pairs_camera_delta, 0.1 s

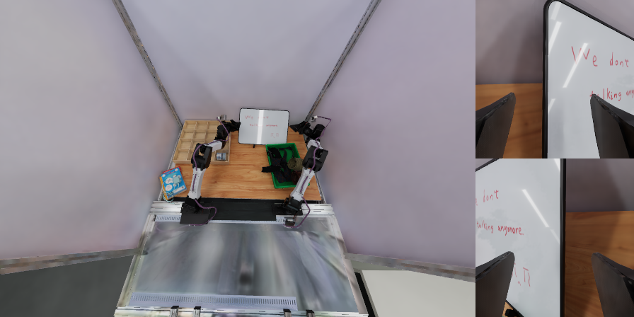R 455 -257 1083, -53 -70 48, 69 -3 72, 79. L -14 -289 1085, 45 -81 37, 74 11 -67, 71. Camera 953, -1 -51 -86

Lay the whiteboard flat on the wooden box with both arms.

R: position x=-15 y=-6 z=+16 rotation rx=-0.4 ry=+0.4 rz=-0.2 grip=-13 | L: position x=+17 y=-5 z=+18 rotation rx=+0.0 ry=+0.2 rz=+0.4 grip=-5
